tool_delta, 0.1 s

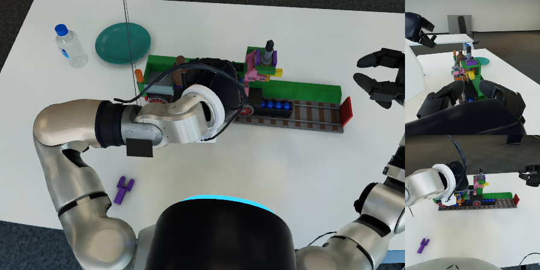R 306 454 363, -91 18 38, 38 0 92, 24, tips -15 63 132, -15 95 129, -51 38 63. L -12 449 310, -48 64 61, 87 26 41, 41, tips 6 55 128, 7 105 135, 43 37 57. Camera 699, 0 90 44, 100 0 0

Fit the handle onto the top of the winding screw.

R500500500500500500506t500501500i500500500 L524522489498518494459i500500500m500500500
